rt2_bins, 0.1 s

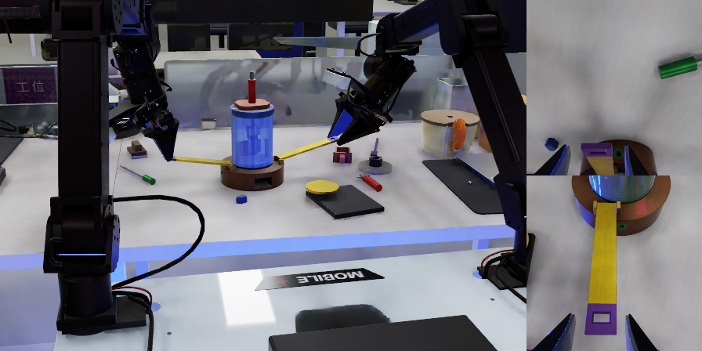R 424 -150 71, -12 70 -70, 99 17 0, 35. L 371 181 81, 5 -26 -96, 99 17 0, 37. Camera -726 238 437, 92 -19 -35, -20 -98 1

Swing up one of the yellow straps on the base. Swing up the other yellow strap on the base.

0 128 128 128 128 128 128 151 128 128 128 128 128 128 149
